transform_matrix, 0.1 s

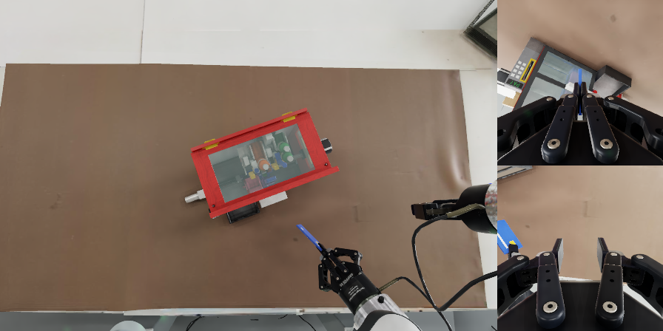R 443 -349 340, -1 6 -100, 8 -99 -6, 40. L 340 -181 170, 59 37 -72, -71 66 -25, 4. Camera 451 20 890, 14 -2 -99, 0 -100 2
right matrix: 0.996 0.084 -0.015 0.443 0.085 -0.995 0.060 -0.349 -0.010 -0.061 -0.998 0.340; gripper: 0.040
left matrix: -0.379 -0.713 0.590 0.340 -0.655 0.657 0.373 -0.181 -0.653 -0.246 -0.716 0.170; gripper: 0.004

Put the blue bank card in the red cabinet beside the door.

right matrix: 0.998 0.059 -0.005 0.456 0.059 -0.998 -0.001 -0.362 -0.005 0.000 -1.000 0.340
left matrix: -0.465 -0.465 0.753 0.394 -0.322 0.882 0.345 -0.220 -0.825 -0.082 -0.560 0.117; gripper: 0.000
